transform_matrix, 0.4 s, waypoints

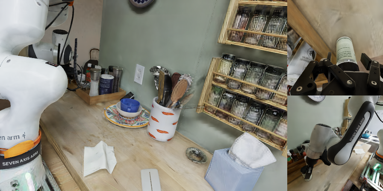R 354 559 68, 19 35 -92, -87 48 0, 73. Camera -84 -513 495, 69 62 -37, 71 -68 17
matrix: -0.444 -0.875 0.193 0.354 -0.802 0.484 0.349 0.559 -0.399 0.000 -0.917 0.068; gripper: 0.073

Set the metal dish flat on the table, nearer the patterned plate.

matrix: -0.442 -0.875 0.197 0.350 -0.800 0.484 0.353 0.551 -0.405 -0.002 -0.914 0.089; gripper: 0.081
